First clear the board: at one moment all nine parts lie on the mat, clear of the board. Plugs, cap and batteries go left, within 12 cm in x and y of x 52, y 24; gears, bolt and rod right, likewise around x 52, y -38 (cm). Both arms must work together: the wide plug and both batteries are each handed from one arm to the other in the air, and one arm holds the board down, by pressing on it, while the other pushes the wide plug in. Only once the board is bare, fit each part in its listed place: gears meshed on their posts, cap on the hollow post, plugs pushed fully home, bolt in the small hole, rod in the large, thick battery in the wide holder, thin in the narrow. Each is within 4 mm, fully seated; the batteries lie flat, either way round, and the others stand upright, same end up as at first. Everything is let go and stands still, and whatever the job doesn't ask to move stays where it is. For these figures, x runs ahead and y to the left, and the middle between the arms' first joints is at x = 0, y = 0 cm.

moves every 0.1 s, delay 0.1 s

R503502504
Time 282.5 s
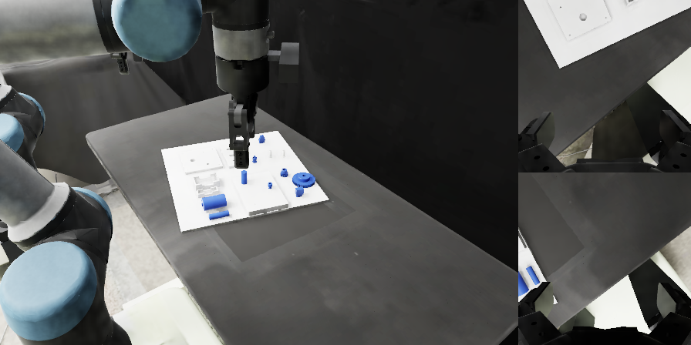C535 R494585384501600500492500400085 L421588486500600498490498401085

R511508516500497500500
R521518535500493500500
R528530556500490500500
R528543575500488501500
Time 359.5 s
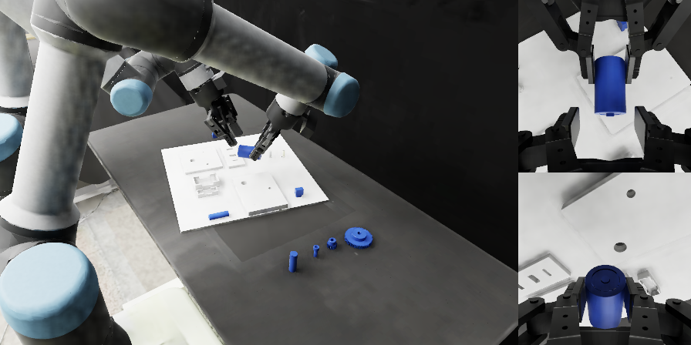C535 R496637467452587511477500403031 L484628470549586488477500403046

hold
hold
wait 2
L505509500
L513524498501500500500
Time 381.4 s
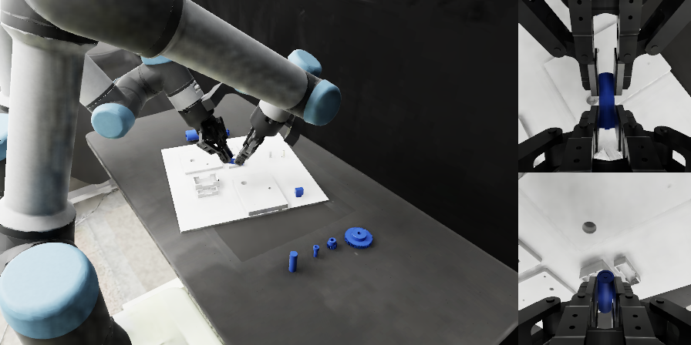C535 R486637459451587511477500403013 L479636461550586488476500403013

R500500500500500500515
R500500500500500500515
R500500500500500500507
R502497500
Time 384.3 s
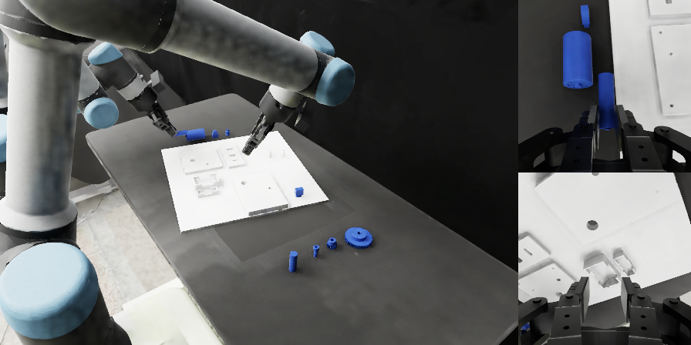C535 R492628458451587511477500403028 L427650521548586516531501405013

L493502502
L498501499
L498501499
L498501499
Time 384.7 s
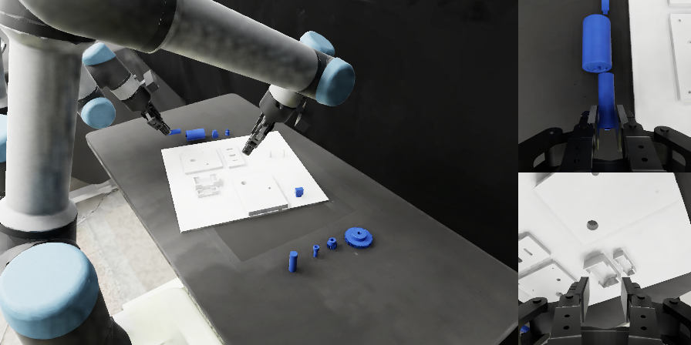C535 R492628458451587511477500403028 L426650521548586517531501405013

hold
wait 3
L500508500
L500523500
L500529500
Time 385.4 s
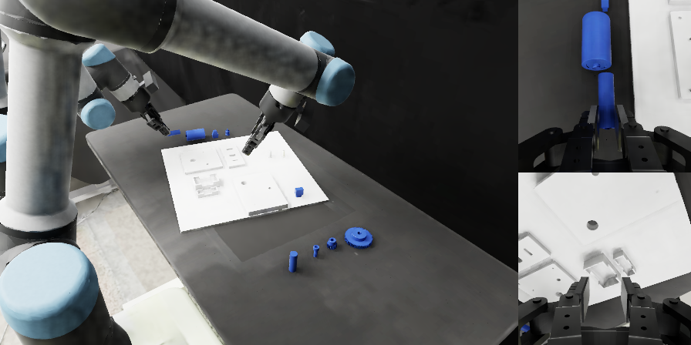C535 R492628458451587511477500403028 L426653521548586517531501405013

L500519500
L500506500
hold
hold
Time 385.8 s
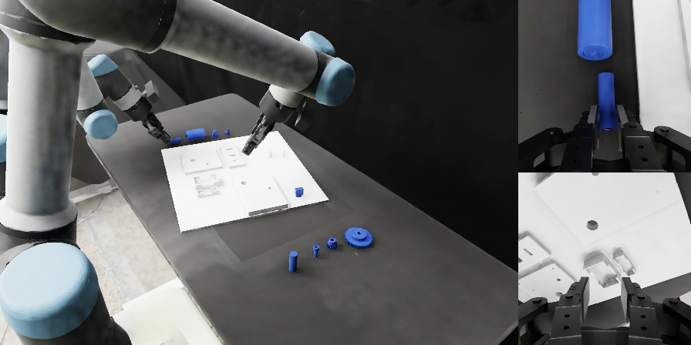C535 R492628458451587511477500403028 L426658521548586517531501405013

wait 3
L500501500
L500502500
L500503500
hold
hold
L500501500
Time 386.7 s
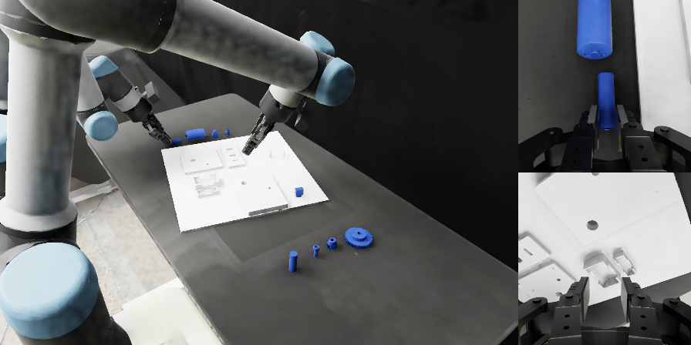C535 R492628458451587511477500403028 L426659521548586517531501405013

hold
L500502500
hold
hold
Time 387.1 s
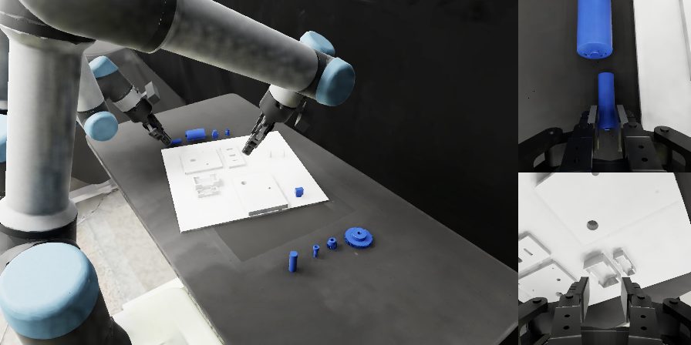C535 R492628458451587511477500403028 L426659521548586517531501405013

L500500500
hold
L500499500
hold
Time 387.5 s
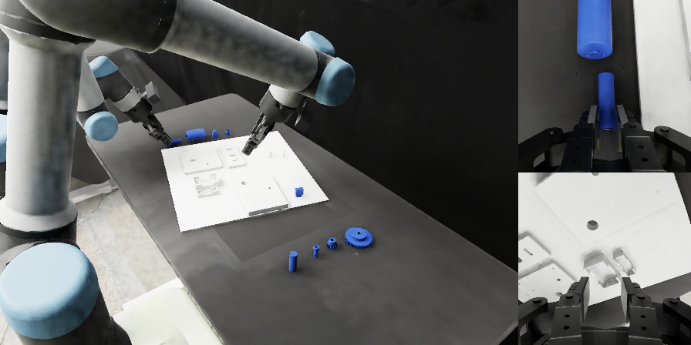C535 R492628458451587511477500403028 L426659521548586517531501405013

L500499500500500500514
L501499500500500500514
L501499500500500500514
L501499501500500500505
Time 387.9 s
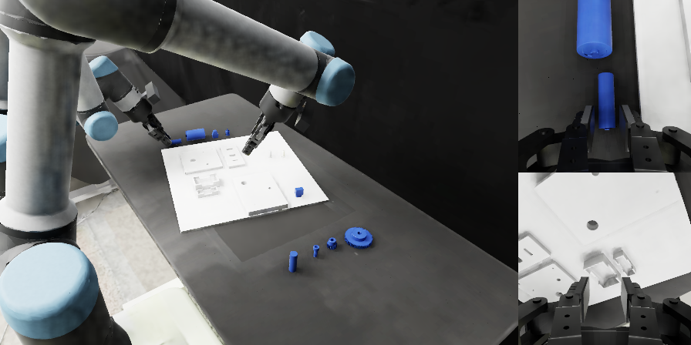C535 R492628458451587511477500403028 L426659521548586516531501405027

L501496501
L501494501
L500488500
L500484500
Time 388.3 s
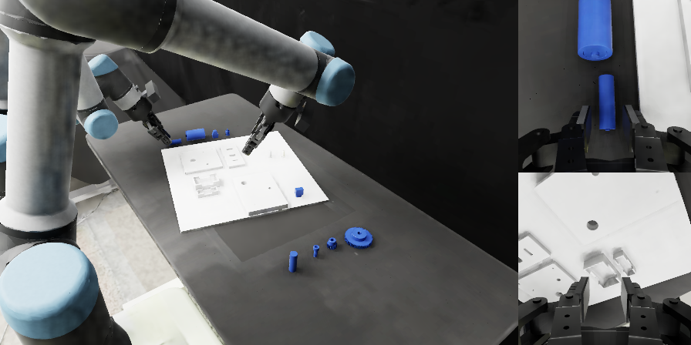C535 R492628458451587511477500403028 L426658521548586516531501405027

L509475494500506499500
L517469488500512499500
L515477490500511499500
L507489495501505500500
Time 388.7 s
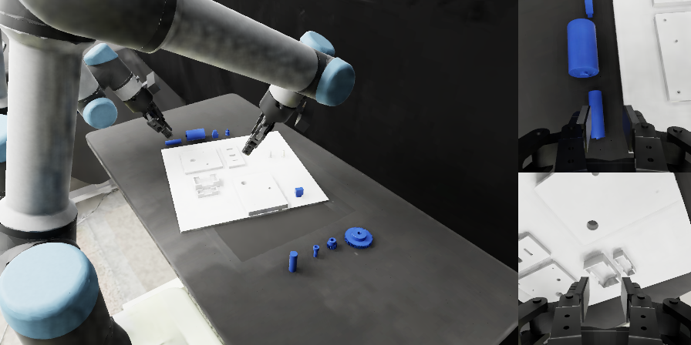C535 R492628458451587511477500403028 L430648518550586511521500402027

hold
hold
hold
hold
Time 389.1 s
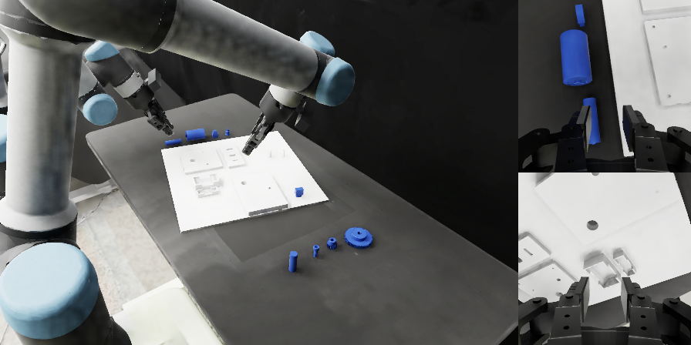C535 R492628458451587511478500403028 L430648518550586512521501402027

R505503500500498500500
R519510500500493499500
R538520500500487499500
R554531498499481499500
R563539495499478500500
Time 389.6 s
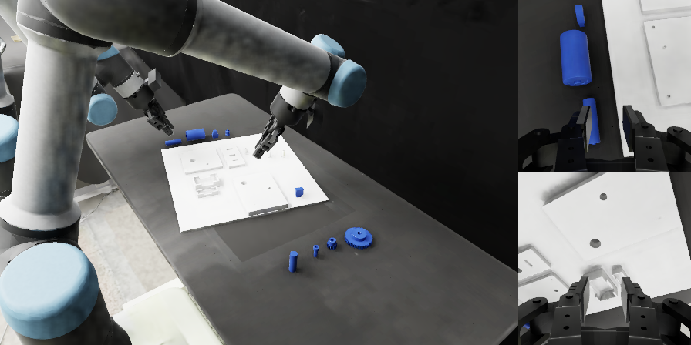C535 R506635458452587502495500400028 L430648518550586512521501402027

R564544493499476500500
R558544491500478501500
R546539491500481502500
R529527492500488503500
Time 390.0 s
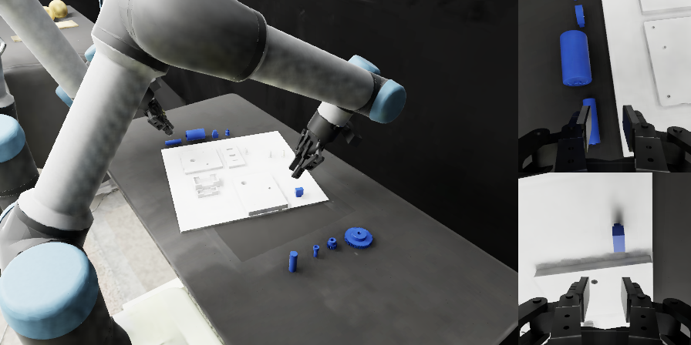C535 R526649455452587490521500402028 L430648518550586512521501402027

R513514496499494502500
R502506498
R499503499
R498504500
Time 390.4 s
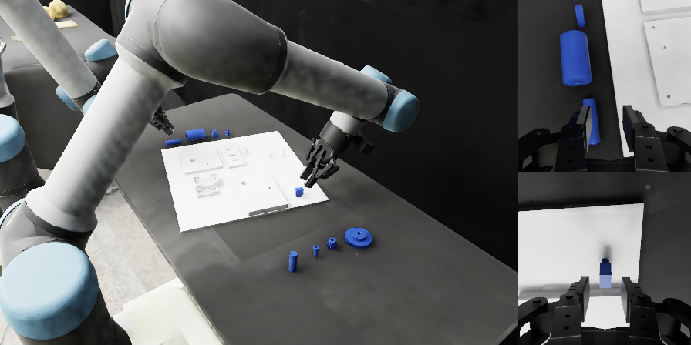C535 R529650455452587488524500403028 L430648518550586512521501402027

R499503500
R499503500
R499502500
hold
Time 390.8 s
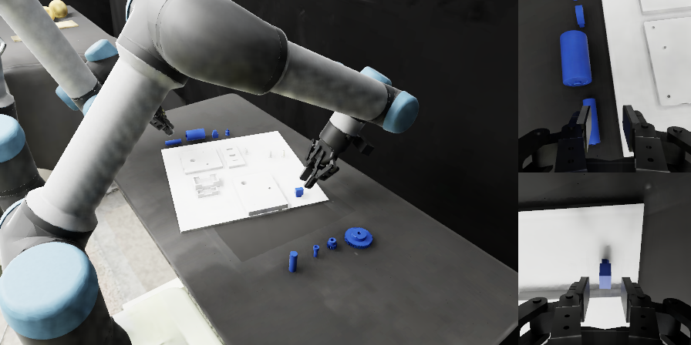C535 R528651455451586487524500403028 L430648518550586512521501402027

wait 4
R499507500
R499520500
R499526500
R499517500
R499506500
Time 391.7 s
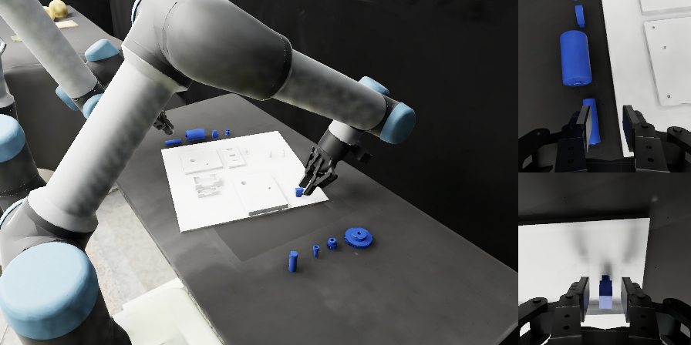C535 R528658455451586487524500403028 L430648518550586512521501402027

hold
hold
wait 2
R500500500501500500472
R500499500501500500472
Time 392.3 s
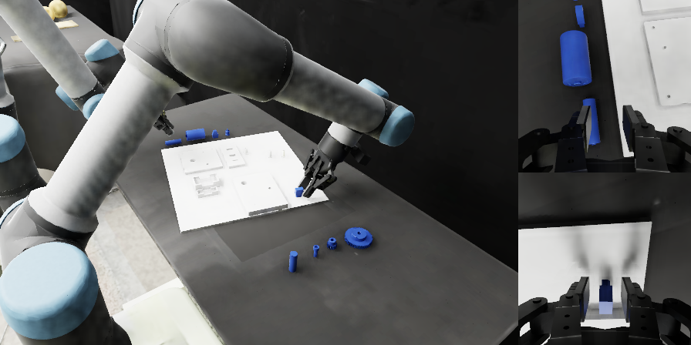C535 R528658455451586487524500403027 L430648518550586512521501402027

R500499500500500500473
R501498499500500500488
R501499500500500499490
R501499500501500500490
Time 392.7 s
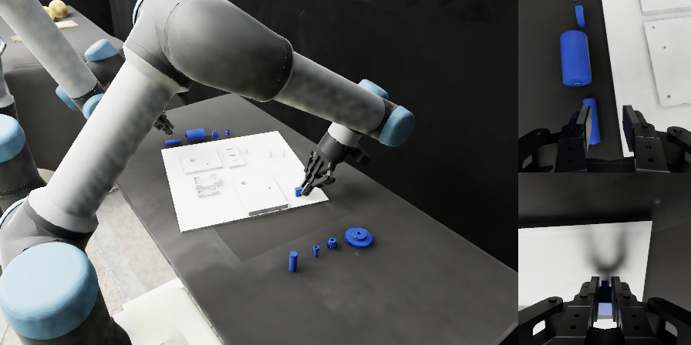C535 R528658454451586488524500403011 L430648518550586512521501402027

R500499500500500500490
hold
hold
hold
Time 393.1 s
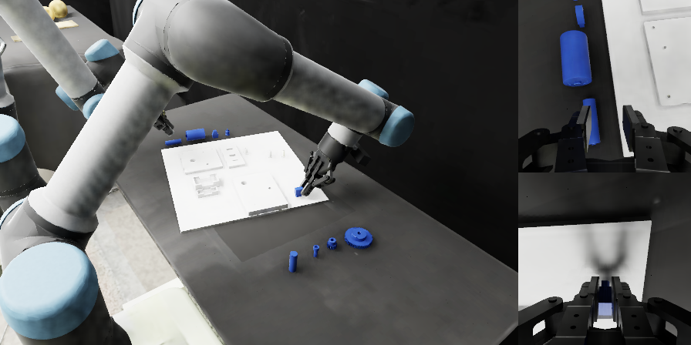C535 R528658454451586488524500403011 L430648518550586512521501402027

hold
R501497500
R501495500
R501491500
R500488500
R492478505500506499490
R483470510500512499490
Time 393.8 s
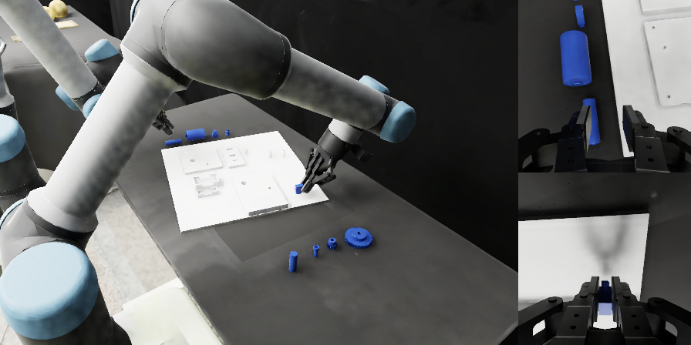C535 R526652455451587490520500402011 L430648518550586512521501402027

R485477509500511500490
R493490504500505500490
hold
hold
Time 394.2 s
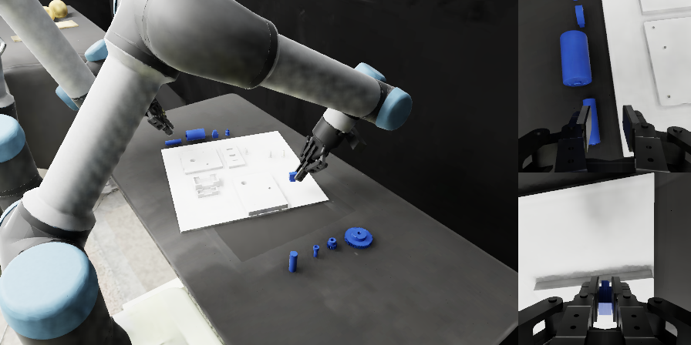C535 R524648457451587493513500401011 L430648518550586512521501402027

hold
hold
R495498503500502500490
R482491512500508500490
R466483522500516499490
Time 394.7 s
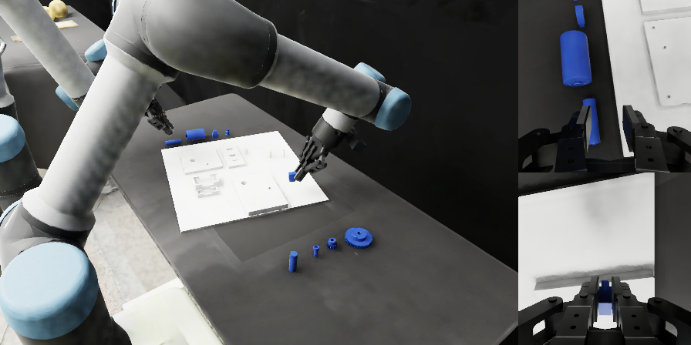C535 R522647458451587495510500401011 L430648518550586512521501402027

R453476528500522499490
R448475528500524500490
R453477524500521501490
R467484516500514501490
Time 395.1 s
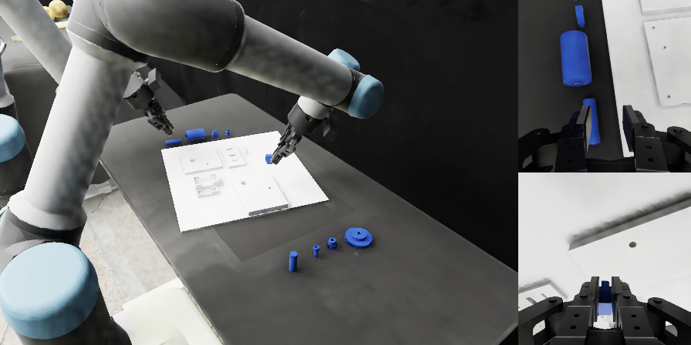C535 R503638469451587509480499402011 L430648518550586512521501402027

R485492507500506501490
R496498502
hold
hold
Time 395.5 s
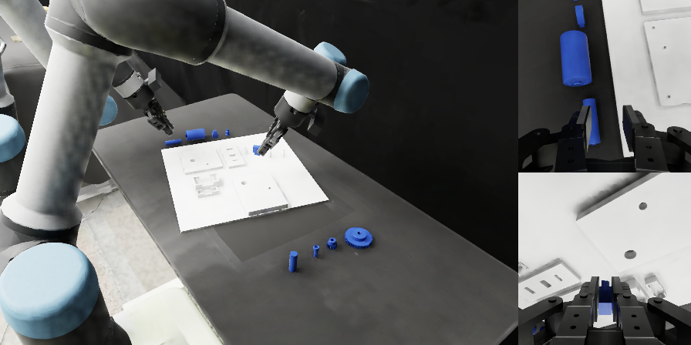C535 R501637470451586511477499403011 L430648518550586512521501402027

hold
L509499497500501500500
L534494488499506500500
L567486473499513500500
L594478453499519501500
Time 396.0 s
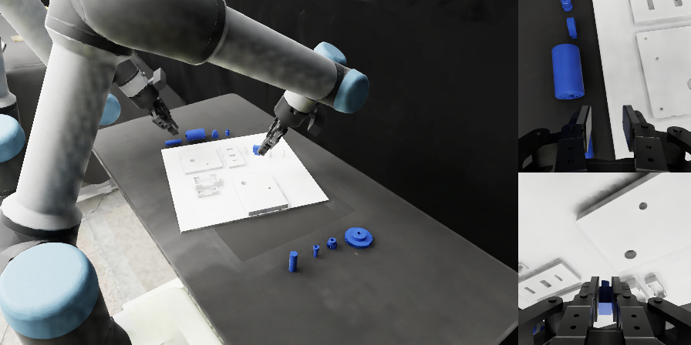C535 R501637470451586511477499403011 L446645512551586506511501401027

L606473433500522501500
L605469417500523501500
L591469411500521500500
L569473419499518500500
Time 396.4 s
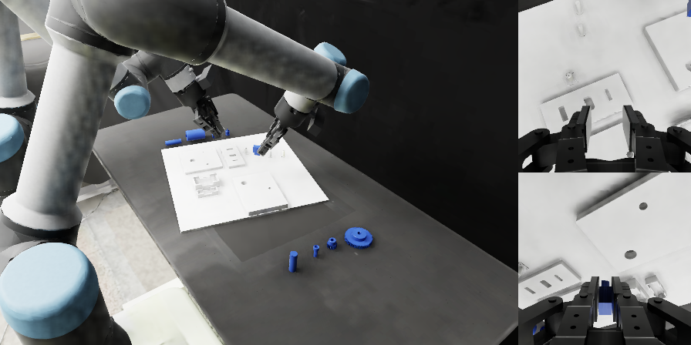C535 R501637470451586511477499403011 L482633483550586492483501401027

L542482444499511500500
L517492474500505501500
L503500493
hold
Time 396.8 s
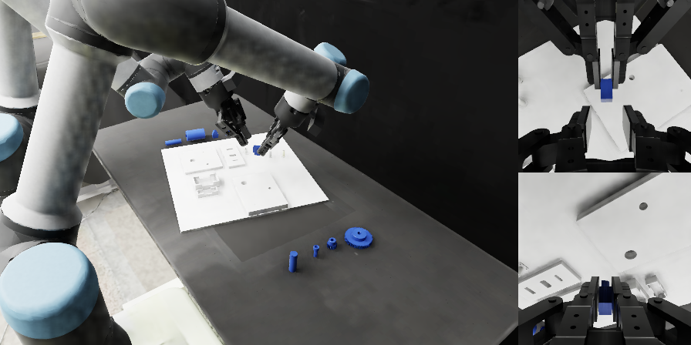C535 R501637470451586511477499403011 L490630472549586488476500403027

hold
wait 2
L504507499
L511517498
L514521497
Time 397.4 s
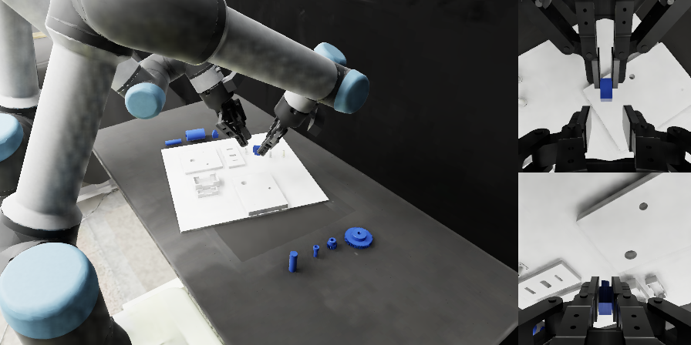C535 R501637470451586511477499403011 L491632472549586488476500403027

L509514498
L504504499
hold
hold
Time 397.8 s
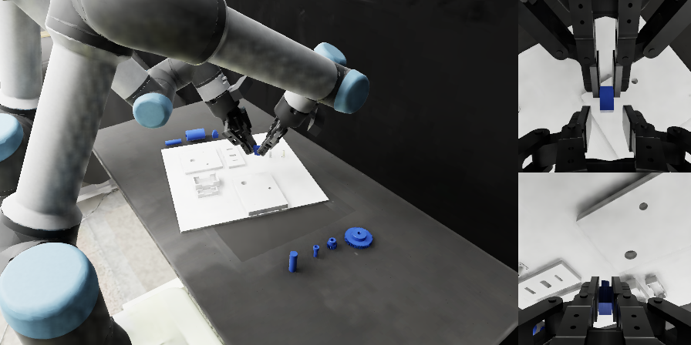C535 R501637470451586511477499403011 L494635471549586488476500403027

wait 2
L500500500500500500473
L500500500500500500473
L500500500500500500475
L500500500500500500490
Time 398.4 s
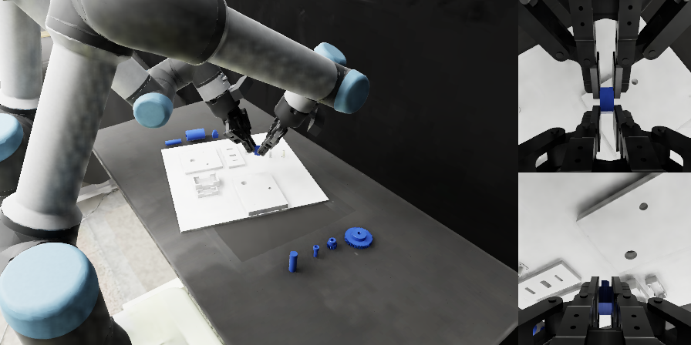C535 R501637470451586511477499403011 L494635471549586488476500403011

L500500500500500500489
L500500500500500500489
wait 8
R499500499500500500516
R499500499500500500516
R499500500500500500516
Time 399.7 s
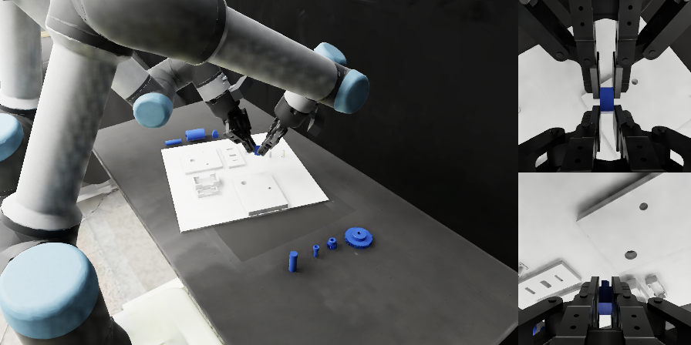C535 R501637470451586511477499403019 L494635471549586488476500403011

R500499500500500500507
R502496500
R505493499
R510485499
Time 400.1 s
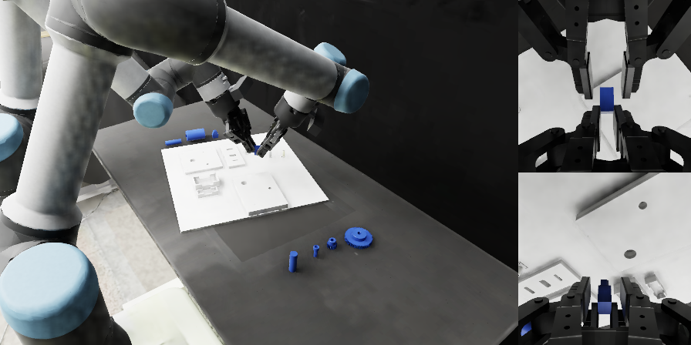C535 R501636470450586511477499403026 L494635471549586488476500403011

R513479498
R514476497500500499494
R513477497500500499494
R509485498501500500495
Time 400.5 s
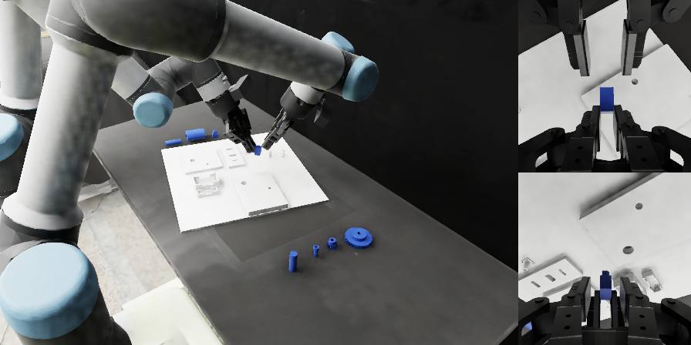C535 R505628469451586510477499403020 L494635471549586488476500403011

R505492499
R502498499
R502498499
R502498499
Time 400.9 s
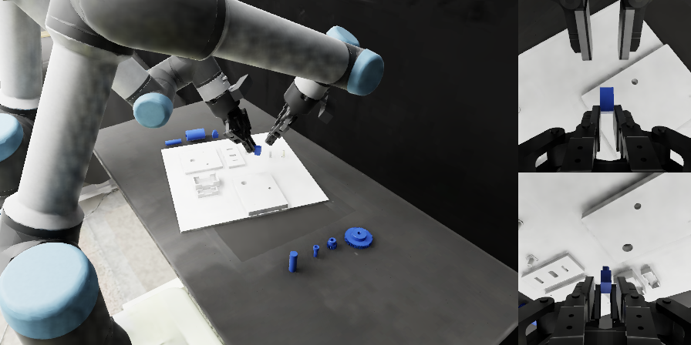C535 R506627469450586511477499403020 L494635471549586488476500403011

hold
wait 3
L499502511500497500490
L495508540500492500490
L486516581500484500490
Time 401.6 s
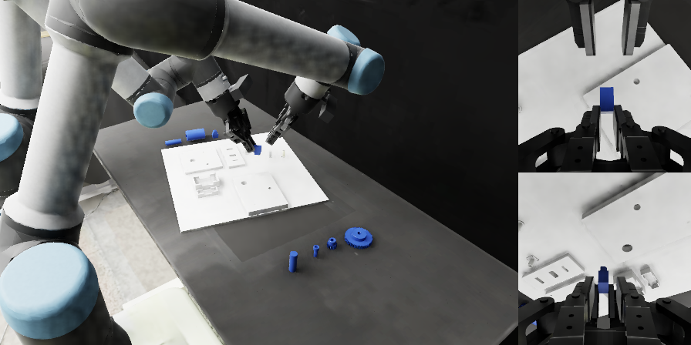C535 R506627469450586511477500403020 L493636476549586490480500402011

L473524616500477500490
L456528634500473500490
L442530635500472500490
L434529623500474500490
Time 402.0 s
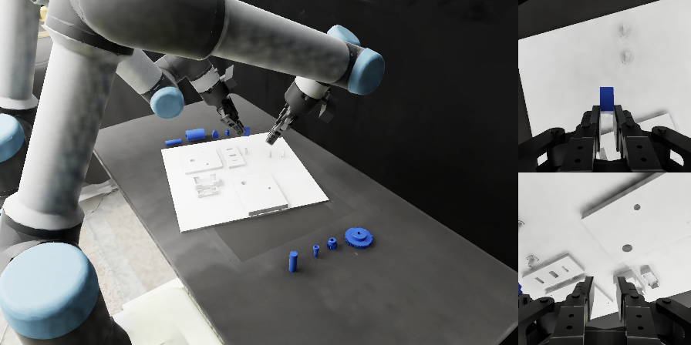C535 R506627469450586511477500403020 L479645521550586506511501401011

L438525598500478500490
L455517563500486500490
L477508528500493500490
L494503507
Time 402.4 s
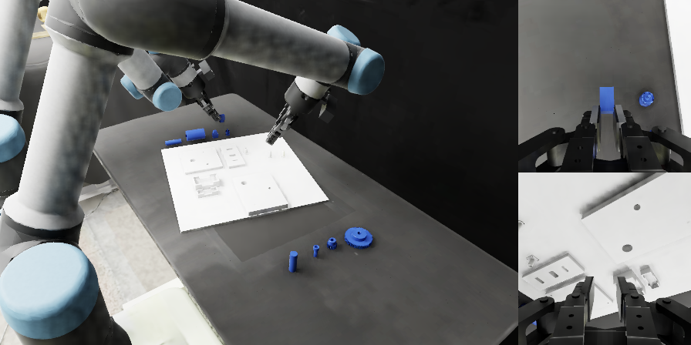C535 R506627469450586511477500403020 L462652547548586516531501405011

hold
hold
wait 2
L499506500
L499516500
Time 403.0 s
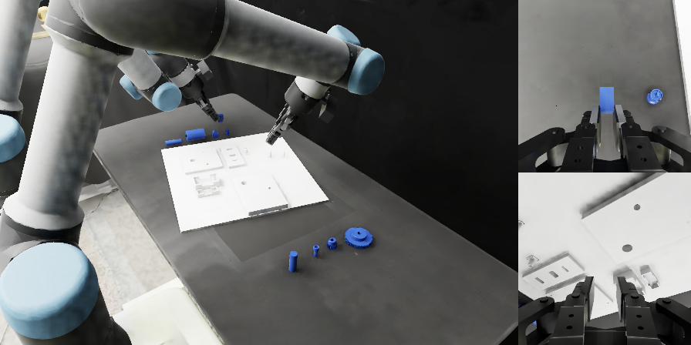C535 R506627469450586511477500403020 L462652548548586517531501405011

L499520500
L498514500
L498505500
L498501500
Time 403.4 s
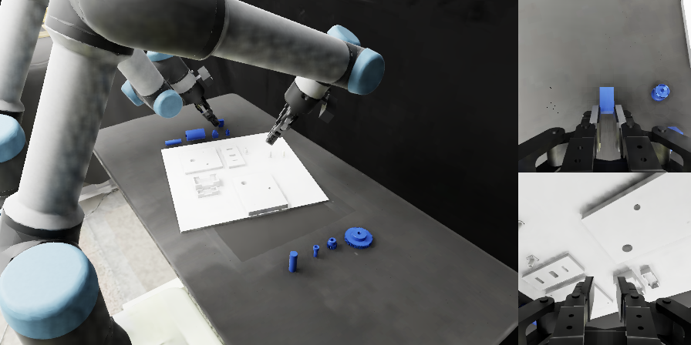C535 R506627469450586511477500403020 L462657548548586517532501405011

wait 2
L499501499
L499502499
L500503500
L500503500
hold
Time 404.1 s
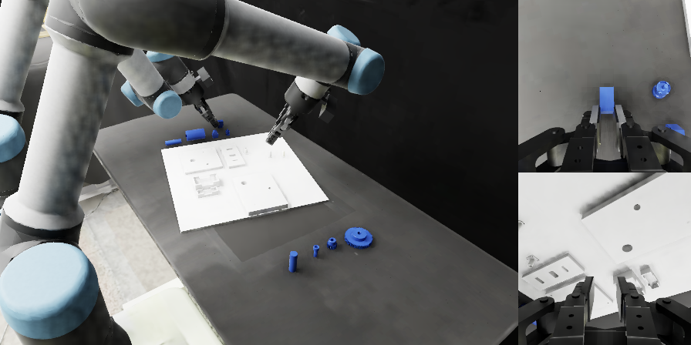C535 R506627469450586511477500403020 L462658547548586516532501405011

hold
L500501500
L500501500
L500502500
hold
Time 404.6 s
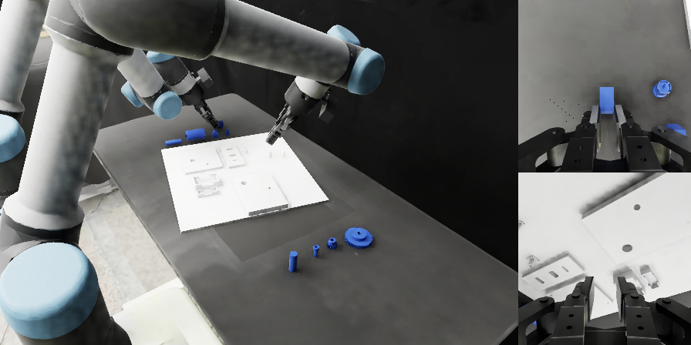C535 R506627469450586511477500403020 L462659547548586516532501405011

L500502500
L500500500
hold
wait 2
L500500500500500500515
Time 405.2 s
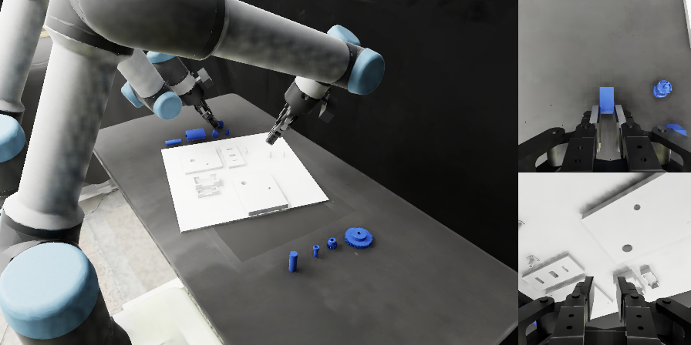C535 R506627469450586511477500403020 L462659547548586516532501405011

L500500500500500500515
L500500500500500500515
L500500500500500500505
L500496500
